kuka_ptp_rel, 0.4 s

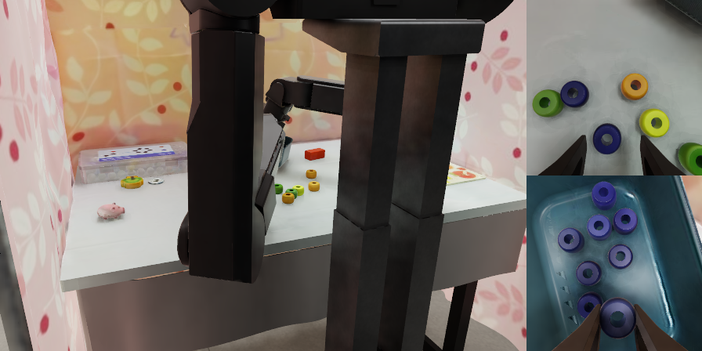R joints -42 18 55 -81 -43 -12 68, 525 -48 66, 38 26 -89, 56 -83 -1, 26. L joints -7 -4 -37 116 -12 34 -74, 308 78 46, 60 -1 -80, 0 -100 2, 43. Camera -578 382 391, 87 -35 -34, -37 -93 1

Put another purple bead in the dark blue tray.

R: PTP_REL {A1 -0.24, A2 0.04, A3 0.19, A4 0.06, A5 -0.20, A6 -0.09, A7 -0.05}
R: GRIP(12.5)
L: PTP_REL {A1 -0.11, A2 0.29, A3 0.13, A4 -0.10, A5 -0.24, A6 -0.17, A7 0.03}
L: GRIP(43.8)
